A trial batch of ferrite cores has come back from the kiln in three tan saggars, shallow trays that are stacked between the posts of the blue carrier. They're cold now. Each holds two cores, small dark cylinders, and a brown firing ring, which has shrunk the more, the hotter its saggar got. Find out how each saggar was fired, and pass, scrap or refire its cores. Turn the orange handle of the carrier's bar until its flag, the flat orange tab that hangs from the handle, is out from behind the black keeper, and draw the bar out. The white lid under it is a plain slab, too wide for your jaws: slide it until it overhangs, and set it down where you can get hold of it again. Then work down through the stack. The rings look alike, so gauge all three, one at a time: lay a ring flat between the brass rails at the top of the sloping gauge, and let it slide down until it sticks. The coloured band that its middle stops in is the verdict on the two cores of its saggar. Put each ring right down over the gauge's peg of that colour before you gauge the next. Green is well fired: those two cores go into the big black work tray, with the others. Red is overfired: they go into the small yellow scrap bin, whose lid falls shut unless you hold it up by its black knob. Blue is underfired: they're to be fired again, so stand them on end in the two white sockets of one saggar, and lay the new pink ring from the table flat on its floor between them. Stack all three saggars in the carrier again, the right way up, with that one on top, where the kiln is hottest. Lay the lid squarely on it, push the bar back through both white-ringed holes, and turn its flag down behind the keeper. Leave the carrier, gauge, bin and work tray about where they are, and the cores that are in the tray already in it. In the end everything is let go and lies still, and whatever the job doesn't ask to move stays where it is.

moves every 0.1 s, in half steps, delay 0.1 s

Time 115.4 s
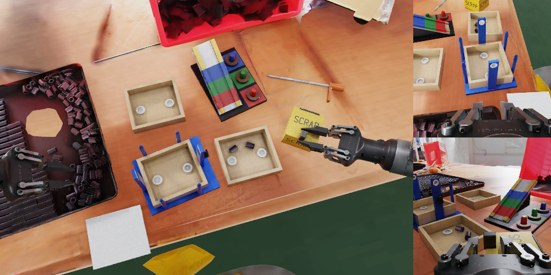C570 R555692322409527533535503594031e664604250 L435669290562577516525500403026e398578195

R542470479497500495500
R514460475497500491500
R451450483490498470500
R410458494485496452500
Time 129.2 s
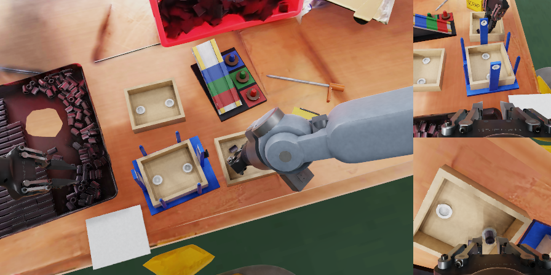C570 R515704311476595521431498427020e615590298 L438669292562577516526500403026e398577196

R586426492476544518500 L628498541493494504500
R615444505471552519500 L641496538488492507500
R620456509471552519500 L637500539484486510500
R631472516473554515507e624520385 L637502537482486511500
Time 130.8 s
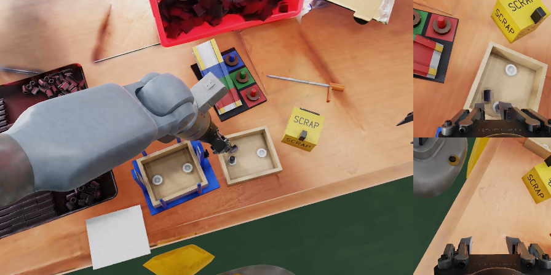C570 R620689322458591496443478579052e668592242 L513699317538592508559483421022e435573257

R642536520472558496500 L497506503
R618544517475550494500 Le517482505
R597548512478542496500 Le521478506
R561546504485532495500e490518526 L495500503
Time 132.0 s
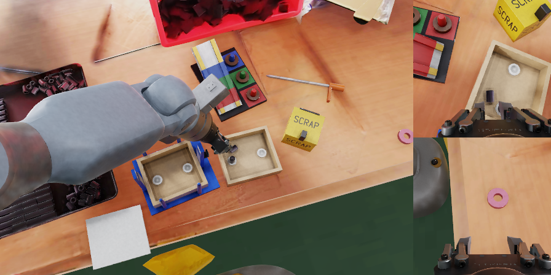C570 R647701326458591494485500599053e665594250 L513700317538592509559483421022e440569259

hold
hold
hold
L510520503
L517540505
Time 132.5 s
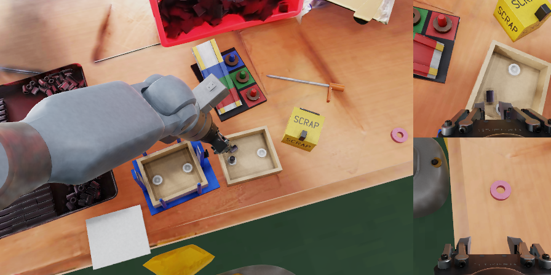C570 R647701326458591494485500599053e665594250 L513700318538592509559483421022e441570260

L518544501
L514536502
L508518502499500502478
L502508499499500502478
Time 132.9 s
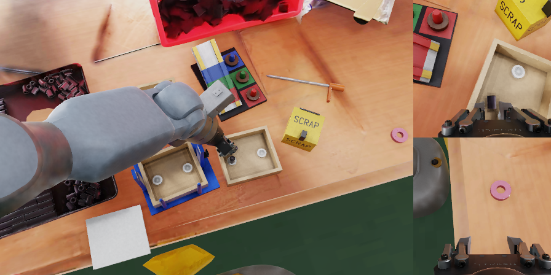C570 R647701326458591494485500599053e665594250 L516707318538592509559483421013e443574263

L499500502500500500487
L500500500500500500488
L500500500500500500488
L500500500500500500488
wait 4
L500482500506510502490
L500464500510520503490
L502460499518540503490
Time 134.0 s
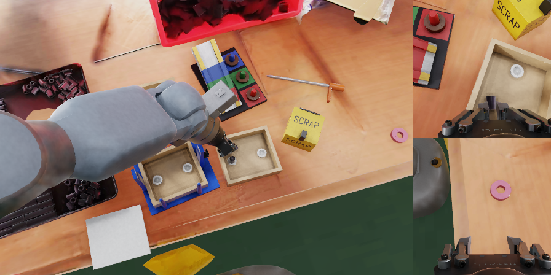C570 R647701326458591494485500599053e665594250 L516704318537592509554486417013e444572263

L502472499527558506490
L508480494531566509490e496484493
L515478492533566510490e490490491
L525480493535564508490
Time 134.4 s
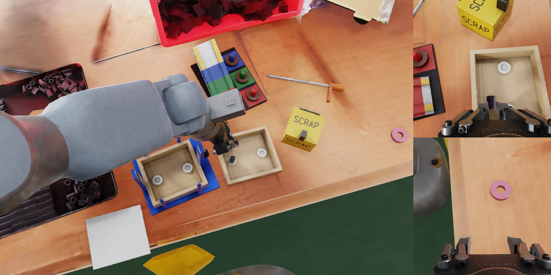C570 R647701326458591494485500599053e665594250 L517699319536592513511510401013e445566261

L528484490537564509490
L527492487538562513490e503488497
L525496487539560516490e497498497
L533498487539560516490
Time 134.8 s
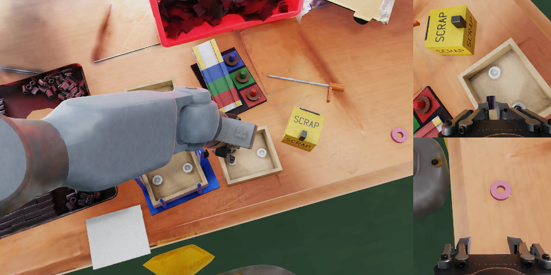C570 R647701326458591494485500599053e665594250 L522696319535591524465536413013e446563261

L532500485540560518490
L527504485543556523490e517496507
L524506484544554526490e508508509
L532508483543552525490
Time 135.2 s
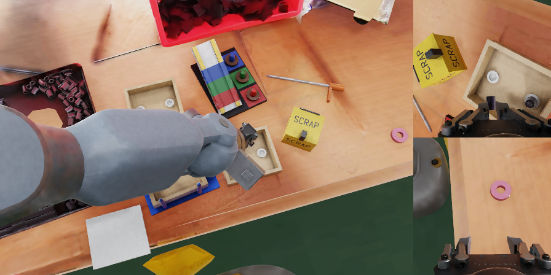C570 R647701326458591494485500599053e665594250 L527696318533586539428550451012e451561262

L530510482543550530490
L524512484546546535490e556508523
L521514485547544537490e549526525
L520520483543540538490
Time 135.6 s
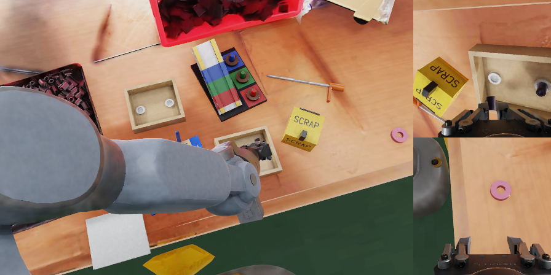C570 R647701326458591494485500599053e665594250 L532697318529577558408538495012e459565267

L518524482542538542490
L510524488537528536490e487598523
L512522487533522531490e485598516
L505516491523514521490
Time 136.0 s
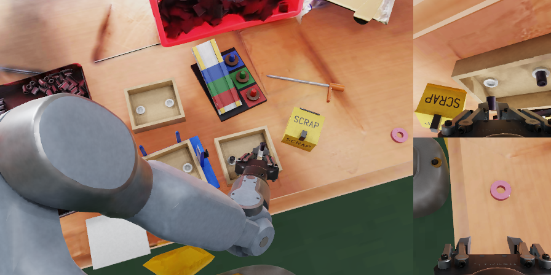C570 R647701326458591494485500599053e665594250 L534701317523565573403507524012e462578271

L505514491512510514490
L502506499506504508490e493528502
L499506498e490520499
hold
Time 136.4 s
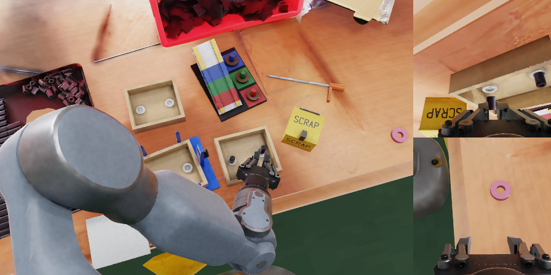C570 R647701326458591494485500599053e665594250 L534702316522562575404499528012e462585272

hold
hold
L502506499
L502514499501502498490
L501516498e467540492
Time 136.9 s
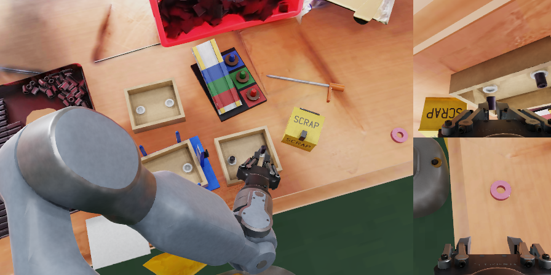C570 R647701326458591494485500599053e665594250 L534703316522562575404500528012e460587272

L499514498e457548489
L499512498
L502508499
L500504500e480524492
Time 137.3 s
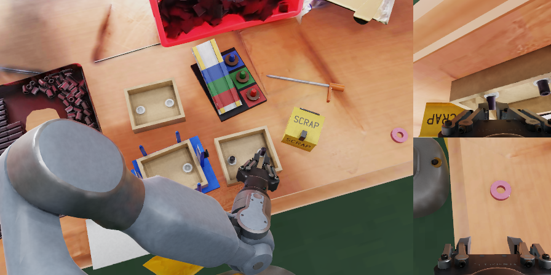C570 R647701326458591494485500599053e665594250 L534705315523562575404500529012e455594271

Le480522492
hold
hold
hold
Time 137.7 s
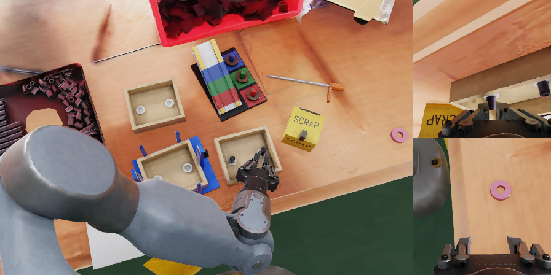C570 R647701326458591494485500599053e665594250 L534706315523562575404500529012e452597269

hold
L500502500
L501502502
L501502504e471532487
L501502504e460544482
L498504501498498499514
L502502501500500500508
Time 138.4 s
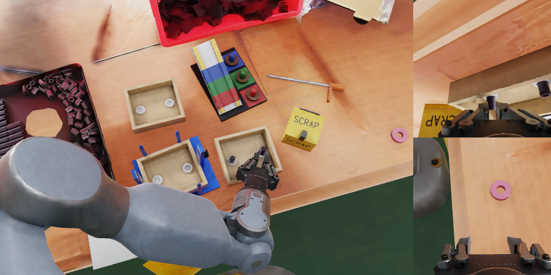C570 R647701326458591494485500599053e665594250 L535706316523562575404500529013e448601268

L500500500500500500506
hold
hold
hold
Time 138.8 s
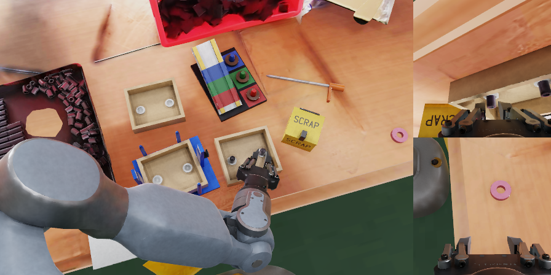C570 R647701326458591494485500599053e665594250 L535706316523562575404500529020e445601266

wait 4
R465494506 L490480476496496493500
R429488512 L482460455494494486500
R402486519 L462432445481484465500e380494428
R402490519 L444418442469474449500e337494382
R426502511 L423408456465466443500
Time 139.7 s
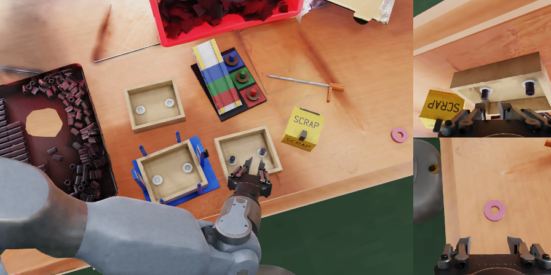C570 R635700328459591494485500599053e665594250 L528697308527565571404519519020e432599257

R450512508 L425406465465468443500
R480512502 L412406482464466447500
R494508498 L406414486461466449500
L397422494462462453500
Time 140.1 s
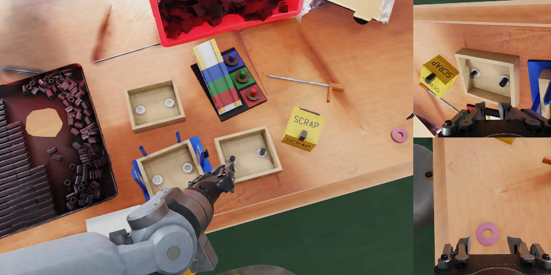C570 R626701329458591494484499599053e664595252 L508679300540572556422559479020e404594220

L387434493461460457500
L378452495458460458500
L370468496456460460500
L363482496455458463500
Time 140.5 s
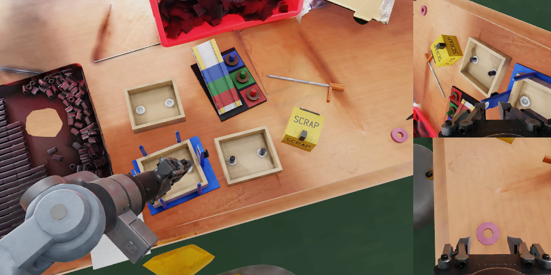C570 R626701329458591494484500599053e664595252 L486669295549575543454565440020e397591193

L361490496452458467500
L362492494448458470500
L357488497450456472500
L361484496449456476500
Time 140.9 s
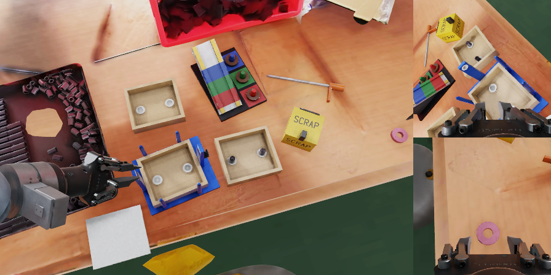C570 R626701329458591494485500599053e664595252 L461667292557577529489543410020e396591185

L362486494448456478500
L388494498455464482500
L408506500460468486500
L446518500471478491500
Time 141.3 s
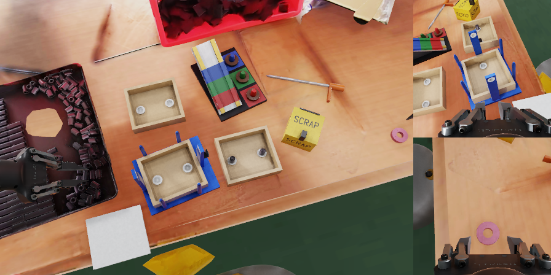C570 R626702329458591494485500599053e664595252 L439666290562576518518509402020e396590187

L466524502478484496500e502488530
L487516500489492497500e501488519
L493504502
L497500503
